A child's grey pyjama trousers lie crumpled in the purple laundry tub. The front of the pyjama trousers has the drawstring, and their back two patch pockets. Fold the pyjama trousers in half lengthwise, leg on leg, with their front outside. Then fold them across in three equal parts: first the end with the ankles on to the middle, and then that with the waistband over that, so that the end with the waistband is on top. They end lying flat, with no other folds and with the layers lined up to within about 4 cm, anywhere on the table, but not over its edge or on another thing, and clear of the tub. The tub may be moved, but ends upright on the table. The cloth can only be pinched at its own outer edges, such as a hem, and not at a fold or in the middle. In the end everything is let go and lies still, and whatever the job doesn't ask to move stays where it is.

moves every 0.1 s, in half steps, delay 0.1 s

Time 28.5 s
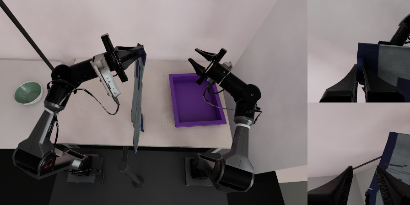C562 R534616362424488564458585467039 L493594343595479523529587461012

R471502493482474518500 L498468518494492481490
R475504493484476517500 L498468524492492481490
R477504494484478517500 L497468526492492481490
R475504493484476517500 L497468526490492481490
R477504494484478517500 L497468526490490481490
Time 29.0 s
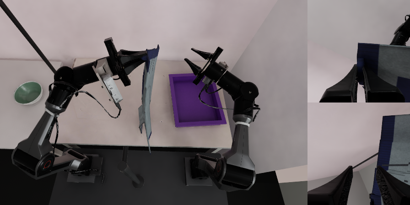C562 R531616362421488561455579458039 L496593338596477518528589465012

R477504494484478515500 L495468528490490481490
R477504492486478515500 L495466530490490481490
R479504494486478515500 L495468532490490481490
R480506494487480513500 L492468535488488483490
R484506494489482511500 L492470539486488482490
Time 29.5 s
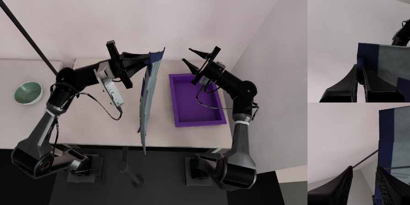C562 R529615361420488558454576453039 L498593335596476514527590467012

R484506494491482511500 L490470543484486482490
R486506495493484509500 L489470545484486482490
R486506495493484509500 L487470545484486482490
R488506495495486508500 L487470547484486482490
R492504495495490506500 L489476545485486484490
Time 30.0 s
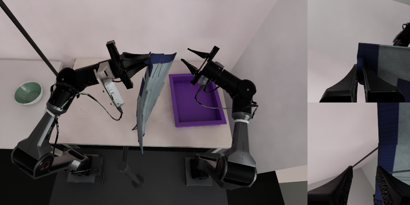C562 R528615361418487555454573449039 L498591335596474514529590467012

R494504495498494504500 L492484541487488489490
R498502498 L497494534491490493490
L500500524494492497490
L499502512
hold
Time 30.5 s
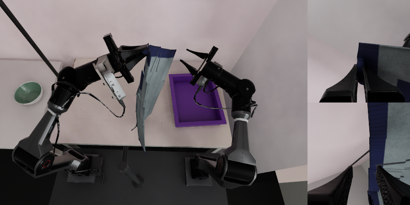C562 R527616361416486553454571447039 L496588340593469521537585463012

hold
hold
hold
hold
hold
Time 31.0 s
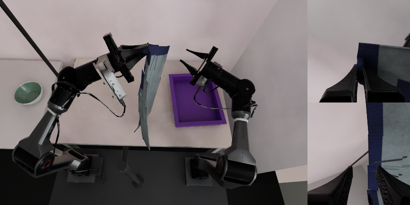C562 R527616361416486553454571447039 L496588340593469522537585463012

hold
hold
hold
hold
hold
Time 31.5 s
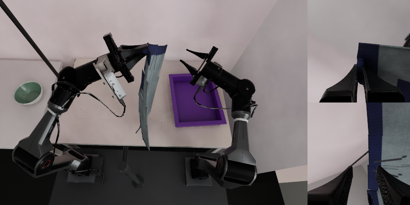C562 R527616361416486553454571447039 L496588340593469522537585463012

hold
hold
hold
hold
hold
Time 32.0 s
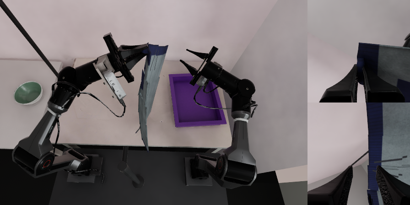C562 R527616361416486553454571447039 L496589340593469522537585463012

hold
hold
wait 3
R474506516499494494500
R450512533499488490500
R442512540499488488500
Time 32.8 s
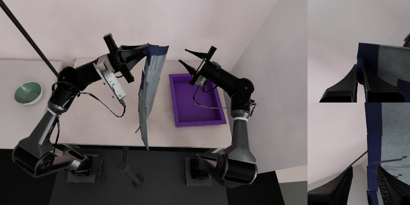C562 R525616361414487550457571444039 L497589340593470521537586463012

R446510541501494486500
R455504532503498486500
R461500524505498486500
R477496514505500490500
R481492510505502492500
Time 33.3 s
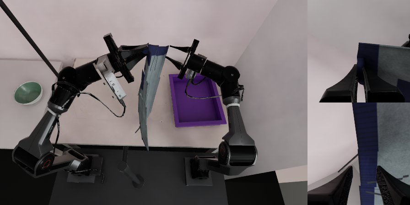C562 R513621369410495543467573440039 L496589340593470521537586463012

R483488508505504492500
R485486507507504493500
R489486505505504492495
R489486505505504494495
R492486503505506494485
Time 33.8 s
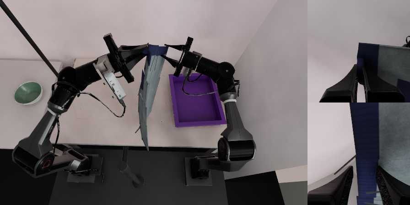C562 R510621371409497542470574440037 L496589340593470521537586463012

R494484501504506496488
R498484500504506496483
R498482500504506498487
R500482500504506498482
R500482500504504498487
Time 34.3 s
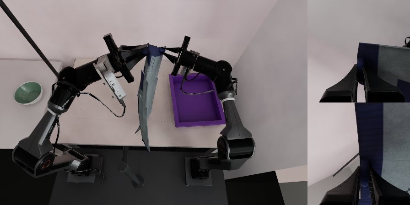C562 R507621372409499542471574439012 L496589340593470521537586463012

R502482498504504498489
R502482496506506497489
R503482494506506497489
R505482494506506497490
R507482495506504499490
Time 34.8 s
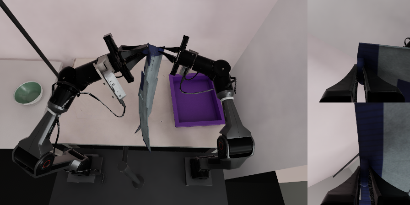C562 R507622373409500542471573439012 L496589340593470521537586463012

R507480495506504499490
R507482493506504499490
R505488494
R505490494
R503492494
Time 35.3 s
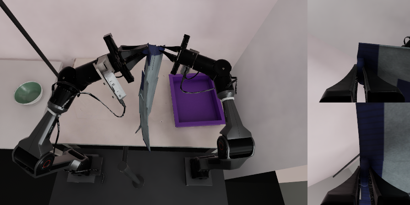C562 R507620373410500544471575440012 L496589340593470521537586463012

R500494496
R500496498
hold
hold
hold
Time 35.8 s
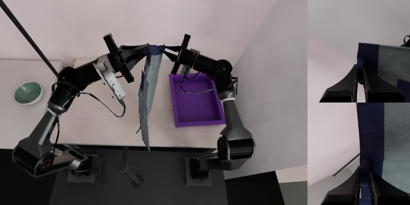C562 R507619373410499544471575441012 L496589340593470521537586463012

hold
hold
R518492480498504496490
R536484459497506494490
R548480446495510491490
R550482447493512489490
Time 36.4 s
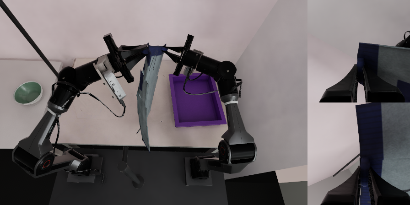C562 R512616367412501547471576443012 L496589340593469521537586463012

R542486458491514489490 L496510500494498497516
R537486472491516491490 L492518501490496495516
R529482487491518493490 L476532500486488495525
R526480501493520493490 L458538500484482494515
R518480518494518495490 L446548499484478496507
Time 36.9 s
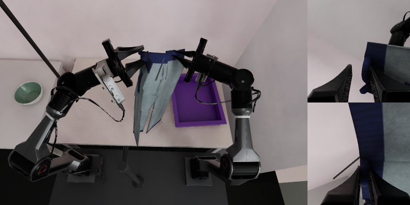C562 R519610358417509555471577443012 L493594338591470527539583461040

R509480531496518498490 L440554498484478496500
R505486535496516500490 L448548501486482497500
R497484554496516504490 L455556506484484498500
R491484573498518504490 L461568506482484498500
R490486575499518506490 L469566509482486498500
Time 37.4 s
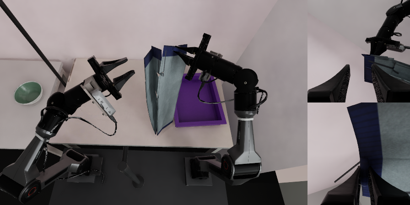C562 R518605359420511560470578445012 L483603336587471540545579459040

R488482581501520506490 L477572514478490500510
R484476585505522507490 L482580514476494500510
R486476579508520505490 L489572513476496500500
R486472581510524505490 L493578513474496497505
R486468583514526505490 L493582511470498497505
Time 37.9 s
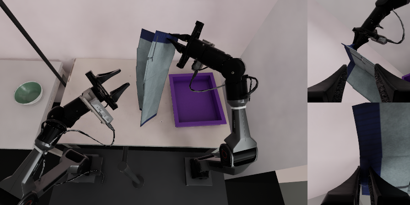C562 R512601370425510565465578448012 L477618336583477551550572452052

R488468575514524505490 L495574510474500497500
R490464575518526506490 L497576506474500497506
R488458575521528506490 L498580504472500495506
R491456567523526506490 L500570504474502497500
R503466549520520506490 L500574504474502497505
